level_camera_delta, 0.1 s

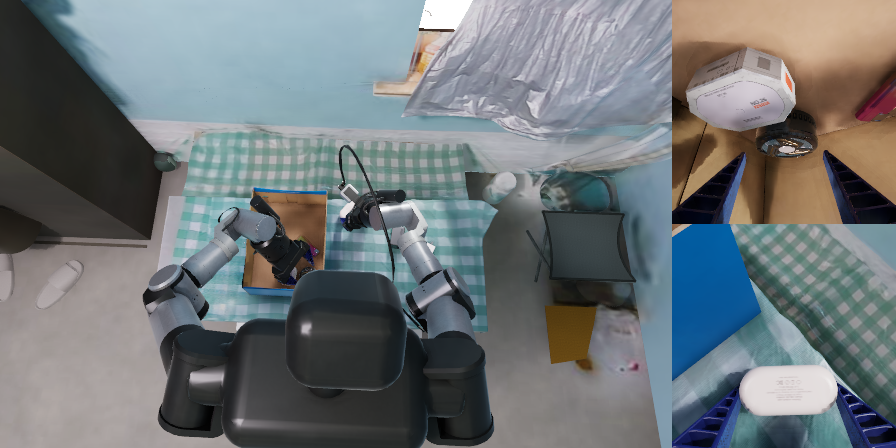R 48 1318 469, -45 81 38, 65 0 76, 77. L -92 1296 256, 42 87 -28, 54 1 84, 71. Camera 1341, 0 95 31, 100 0 0

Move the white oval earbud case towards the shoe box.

R499495497500500500459 L498478503501500499499
